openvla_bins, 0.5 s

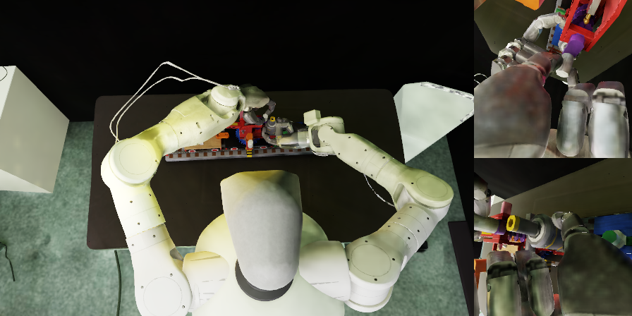R 121 -117 1242, -53 -62 58, 82 -54 17, 40, tips -35 -72 201, -32 -121 202, -15 -76 99, 4 -80 92, 22 -87 79. L 92 -133 1182, 31 46 83, 49 -82 27, 14, tips -31 92 191, -30 114 191, -12 79 97, 5 80 91, 24 86 80. Camera 1301, -1 -32 -95

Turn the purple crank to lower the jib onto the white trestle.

128 128 128 128 128 128 75 128 128 128 128 128 128 128 128 128 128 128 128 128 128 128 127 132 126 128 128 128 8 128 128 128 128 128 128 128 128 128 128 128 128 128 128 128
